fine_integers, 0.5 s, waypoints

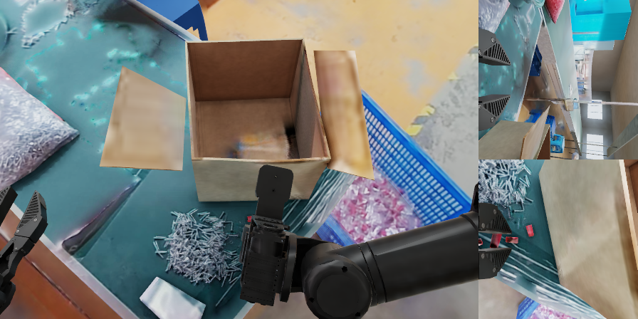R 370 -59 97, 39 -3 -92, -16 -99 -4, 19. L 385 327 238, 98 -16 -15, -16 -99 2, 40. Camera 164 -3 863, 43 -1 -90, 1 -100 2
37047,-5935,9689,-30616,2571,-6196,1938,38529,32670,23841,22821,-1662,19682,3962

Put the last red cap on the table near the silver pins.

35983,-6314,2210,-30746,2393,-6063,744,38534,32683,23837,22813,-1673,19692,3991
